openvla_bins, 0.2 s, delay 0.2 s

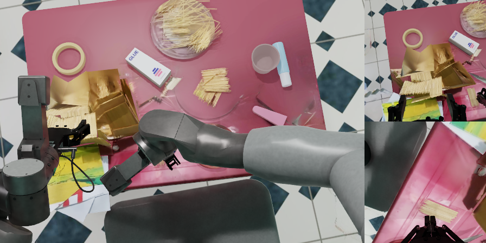R -40 75 1157, 0 19 98, -58 -80 15, 0. L -232 8 985, 3 -37 93, 100 -1 -3, 70. Camera 1164, 0 -19 -98

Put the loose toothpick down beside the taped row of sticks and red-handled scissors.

128 128 128 128 128 128 0 128 128 128 128 128 128 255
